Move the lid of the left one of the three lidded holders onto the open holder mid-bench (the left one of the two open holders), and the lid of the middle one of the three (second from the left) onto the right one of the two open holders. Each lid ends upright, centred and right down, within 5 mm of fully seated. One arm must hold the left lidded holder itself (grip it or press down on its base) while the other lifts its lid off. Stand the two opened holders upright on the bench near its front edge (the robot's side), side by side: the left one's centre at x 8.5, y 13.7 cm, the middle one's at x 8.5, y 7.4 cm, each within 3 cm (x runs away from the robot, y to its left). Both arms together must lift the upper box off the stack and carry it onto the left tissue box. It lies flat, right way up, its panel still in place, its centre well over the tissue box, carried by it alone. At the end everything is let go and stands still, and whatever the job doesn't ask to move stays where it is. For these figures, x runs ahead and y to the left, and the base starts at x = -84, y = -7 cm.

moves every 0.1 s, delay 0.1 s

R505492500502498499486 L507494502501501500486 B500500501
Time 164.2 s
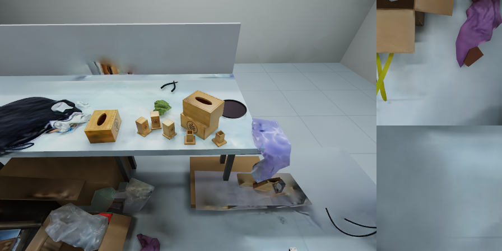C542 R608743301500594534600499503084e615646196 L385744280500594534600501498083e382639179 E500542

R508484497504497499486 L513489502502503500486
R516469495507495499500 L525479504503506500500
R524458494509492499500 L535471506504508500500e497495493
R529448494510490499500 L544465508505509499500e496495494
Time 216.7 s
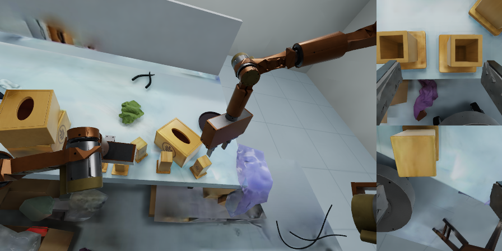C548 R559628335508599490585498553061e622511355 L471640321499592538600500502050e397604271 E473553

R507490500 L457484470506500500500e467519479
R501498500 L461486471505499500500
L472490479503499500500
L481493487502500500500
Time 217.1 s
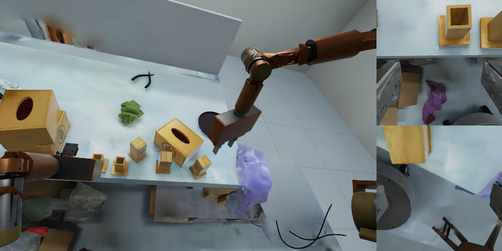C548 R562624335508599490585498553061e628509353 L453633309498589546600500503050e383610264 E473553

L491497494
Re498496499 L498500498e503506496
Re498496499 Le504506497
hold
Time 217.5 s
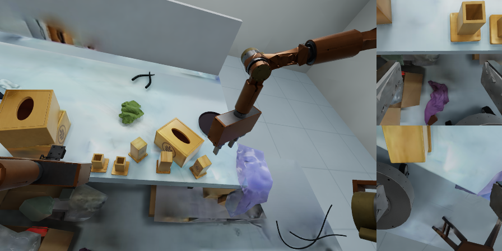C548 R562624334508599490585498553061e627509353 L450632307499588547600500503050e380611262 E473553

hold
hold
hold
hold
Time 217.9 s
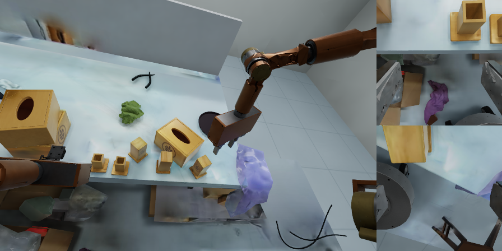C548 R562624334508599490585498553061e627509352 L450632307499588547600500503050e380612262 E473553

hold
hold
hold
hold
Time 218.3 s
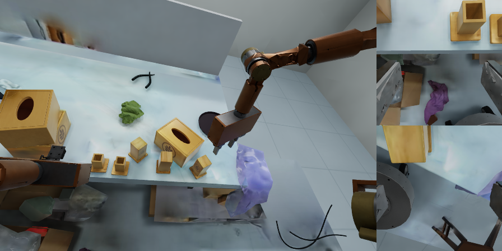C548 R562624334508599490585498553061e627509352 L450632307499588547600500503050e380612262 E473553

hold
hold
hold
hold
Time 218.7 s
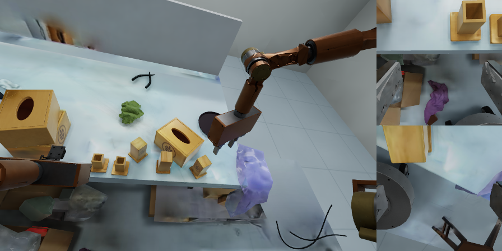C548 R562624334508599490585498553061e627509352 L450632307499588547600500503050e380612262 E473553

done
